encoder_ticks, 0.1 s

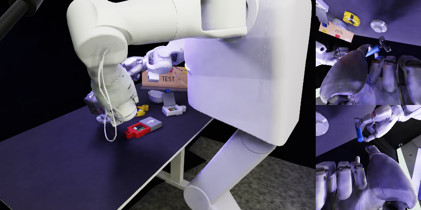R joints 79 -23 -14 90 -54 -35 -20, 479 137 198, 8 86 -51, -98 14 10, 39, tips -47 -74 199, -44 -121 199, -21 -78 99, -1 -80 94, 19 -83 88. L joints 89 -62 -45 105 -79 -58 -23, 462 218 125, 52 -55 -66, 85 44 30, 16, tips -28 90 195, -29 116 197, -12 79 104, 7 80 96, 27 82 87. Camera -261 777 498, 57 -72 -40, -78 -62 0
2952,1787,1891,3070,1437,1654,1824,39,-47,-74,199,-44,-121,199,-21,-78,99,-1,-80,94,19,-83,88,3056,1347,1539,3247,1151,1391,1781,16,-28,90,195,-29,116,197,-12,79,104,7,80,96,27,82,87

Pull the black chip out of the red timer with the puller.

2951,1787,1892,3070,1437,1654,1824,38,-47,-74,199,-45,-121,199,-21,-78,99,-1,-80,94,19,-83,88,2929,1368,1687,3215,1129,1369,1787,0,-28,89,196,-29,116,197,-12,79,104,7,80,96,27,82,87
